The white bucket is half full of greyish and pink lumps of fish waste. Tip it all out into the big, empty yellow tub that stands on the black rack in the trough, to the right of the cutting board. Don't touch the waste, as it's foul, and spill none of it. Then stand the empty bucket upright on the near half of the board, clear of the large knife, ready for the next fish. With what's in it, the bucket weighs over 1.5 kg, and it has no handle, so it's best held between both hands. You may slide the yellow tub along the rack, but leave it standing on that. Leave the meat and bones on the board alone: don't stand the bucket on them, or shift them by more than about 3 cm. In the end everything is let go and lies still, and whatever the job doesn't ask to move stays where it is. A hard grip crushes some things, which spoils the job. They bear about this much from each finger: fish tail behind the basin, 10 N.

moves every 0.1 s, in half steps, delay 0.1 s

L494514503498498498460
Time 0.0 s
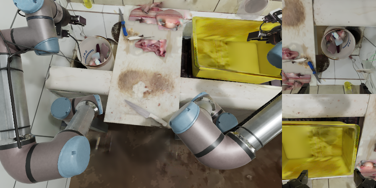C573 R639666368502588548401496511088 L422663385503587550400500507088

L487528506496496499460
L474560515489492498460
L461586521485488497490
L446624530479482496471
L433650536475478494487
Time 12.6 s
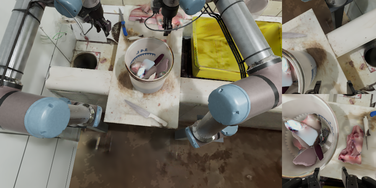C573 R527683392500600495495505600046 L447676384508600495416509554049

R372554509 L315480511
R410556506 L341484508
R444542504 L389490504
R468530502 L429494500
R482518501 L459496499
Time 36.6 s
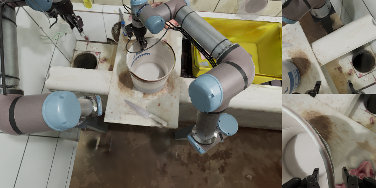C573 R501713390504600491457509590048 L421673385507600495416509554049

R496344513
R502318522
R510304531
R526336542
R540372552
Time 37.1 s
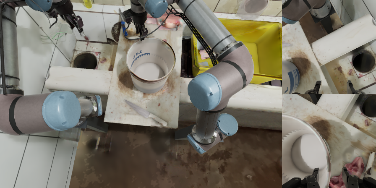C573 R501689394503600491457509590048 L421673385507600495416509554049

R536420542
R528454532
R518476519
R510488510
R505494505
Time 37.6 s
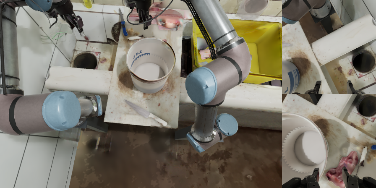C573 R505679399503600491457509590048 L421673385507600495416509554049

R503498504
hold
hold
hold
hold
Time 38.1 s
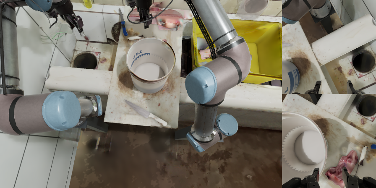C573 R505679399504600491457509590048 L421673385507600495416509554049

hold
hold
hold
hold
hold
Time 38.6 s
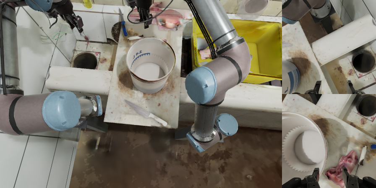C573 R505679399504600491457509590048 L421673385507600495416509554049

hold
hold
hold
hold
hold
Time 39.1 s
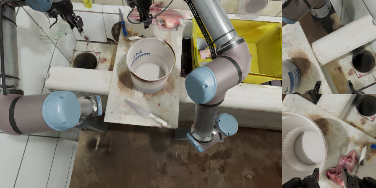C573 R505679399504600491457509590048 L421673385507600495416509554049

done
